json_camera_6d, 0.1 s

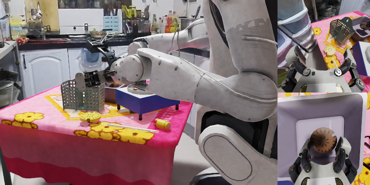R -145 -52 1387, -59 66 46, 40 -26 88, 86. L -170 -46 894, -73 10 67, 65 -21 73, 126. Camera 395, 0 -96 -28
{"right": {"position": [-0.145, -0.052, 1.387], "rotation": [-0.700, -0.706, 0.105, 0.395, -0.260, 0.881], "gripper": 0.086}, "left": {"position": [-0.170, -0.046, 0.894], "rotation": [-0.218, -0.972, -0.086, 0.646, -0.209, 0.734], "gripper": 0.126}}

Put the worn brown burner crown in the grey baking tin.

{"right": {"position": [-0.147, -0.048, 1.388], "rotation": [-0.696, -0.710, 0.109, 0.399, -0.256, 0.880], "gripper": 0.045}, "left": {"position": [-0.170, -0.046, 0.894], "rotation": [-0.218, -0.972, -0.086, 0.646, -0.210, 0.734], "gripper": 0.126}}
